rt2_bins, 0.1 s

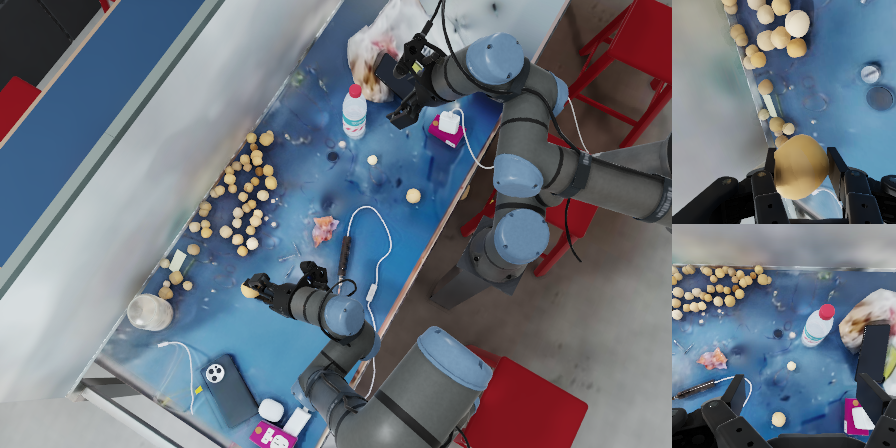R 371 -336 416, 47 0 -88, 2 -100 1, 87. L 483 134 134, 77 14 -62, -63 23 -74, 42. Camera 199 181 1413, 15 -22 -96, -86 -51 -2

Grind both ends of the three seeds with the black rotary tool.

0 128 128 128 128 128 128 0 128 127 128 128 127 127 252
